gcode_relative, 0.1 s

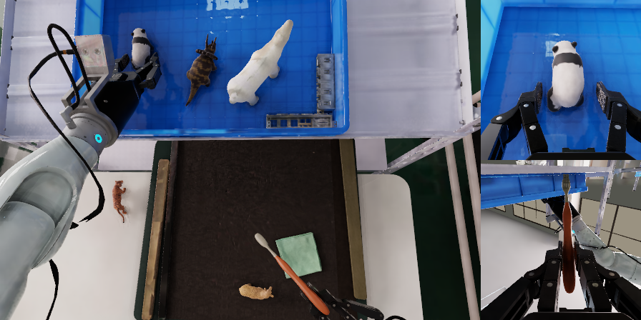R 355 -58 354, 64 76 7, -76 65 -7, 13. L 786 295 354, 85 5 -52, 6 -100 1, 60. Camera 446 8 895, 23 11 -97, 7 -99 -10

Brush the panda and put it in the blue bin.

T1 G91 G1 X0.0 Y0.0 Z0.0 A0.0 B0.0 C0.0 S0.0
T2 G91 G1 X-8.0 Y-0.7 Z16.7 A-0.1 B-1.1 C-0.1 S59.6
